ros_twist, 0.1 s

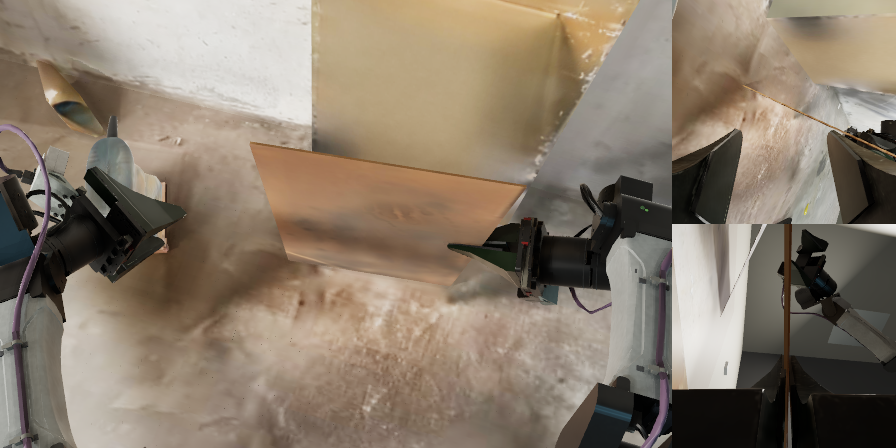R 362 -64 247, -4 95 -32, -98 -11 -17, 2. L 307 295 198, 81 -32 -49, 32 -45 83, 69. Camera 3 -18 1029, 40 12 -91, 28 -96 0

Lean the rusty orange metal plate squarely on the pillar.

right_twist: {linear: {x: 0.000, y: 0.000, z: 0.000}, angular: {x: 0.00, y: 0.00, z: 0.00}}
right_gripper: {position: 0.000}
left_twist: {linear: {x: 0.008, y: -0.079, z: 0.080}, angular: {x: -1.04, y: 0.79, z: -0.08}}
left_gripper: {position: 0.065}
